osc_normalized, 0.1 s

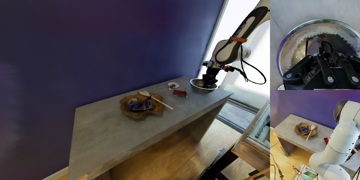R 398 -99 55, 0 0 -100, -87 49 0, 26. Camera 135 744 445, 74 -42 -53, -51 -86 -3

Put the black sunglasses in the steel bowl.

[0.000, 0.000, 0.000, 0.000, 0.000, 0.000, 0.99]
